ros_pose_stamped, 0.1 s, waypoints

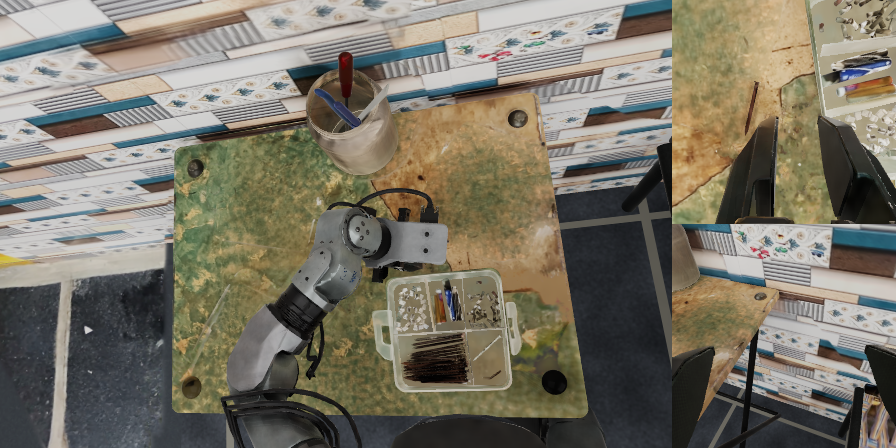R 243 -274 192, 87 39 -28, 40 -92 -5, 82. L 303 75 82, -3 -43 -90, -99 15 -4, 22. Camera 147 -5 870, 25 24 -94, -2 -97 -25
right_pose: {position: {x: 0.2429, y: -0.2744, z: 0.1920}, orientation: {x: -0.788, y: -0.146, z: -0.581, w: 0.143}}
right_gripper: {position: 0.0818}
left_pose: {position: {x: 0.3027, y: 0.0747, z: 0.0818}, orientation: {x: 0.630, y: -0.743, z: 0.160, w: 0.157}}
left_gripper: {position: 0.0223}

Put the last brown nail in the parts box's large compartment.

right_pose: {position: {x: 0.2429, y: -0.2741, z: 0.1923}, orientation: {x: -0.788, y: -0.147, z: -0.581, w: 0.143}}
left_pose: {position: {x: 0.3351, y: 0.0729, z: 0.0747}, orientation: {x: 0.600, y: -0.784, z: 0.121, w: 0.098}}
left_gripper: {position: 0.0228}
